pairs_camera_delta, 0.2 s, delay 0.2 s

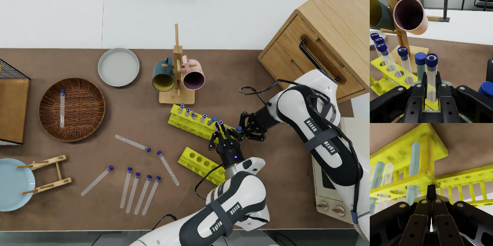R 209 49 801, -55 51 66, 59 80 -12, 0. L 128 9 765, -23 -81 53, 97 -23 7, 15. Camera 897, 2 -16 -99

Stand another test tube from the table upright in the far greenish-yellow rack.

R: position x=+0 y=+2 z=+13 rotation rx=+0.4 ry=+0.6 rz=+0.1 grip=-1 | L: position x=+3 y=+2 z=+14 rotation rx=+1.4 ry=+0.1 rz=+0.1 grip=-14
